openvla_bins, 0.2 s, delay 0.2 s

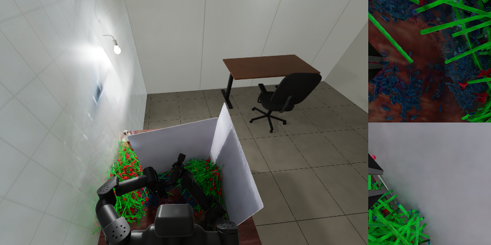R -34 334 1201, 11 -2 99, 93 36 -10, 21. L -135 579 1179, 27 72 63, 36 54 -76, 3. Camera 1338, -2 -69 -73

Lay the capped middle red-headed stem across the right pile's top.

121 129 128 122 119 100 53 129 124 113 119 119 104 0
